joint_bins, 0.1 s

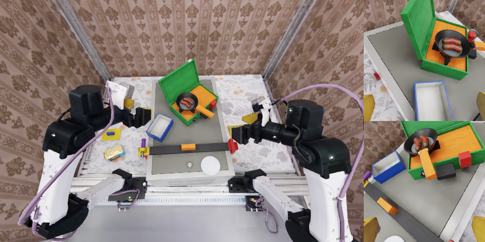R joints 10 47 83 -73 -34 0, 152 -178 370, 53 68 -50, 61 -72 -33, 87. L joints -25 56 88 -63 16 -3, 216 169 391, 66 -56 -50, -55 -81 20, 93. Camera -108 3 845, 50 3 -87, 0 -100 -3

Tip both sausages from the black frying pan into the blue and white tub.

132 125 118 140 129 124 203 139 129 129 122 129 134 255
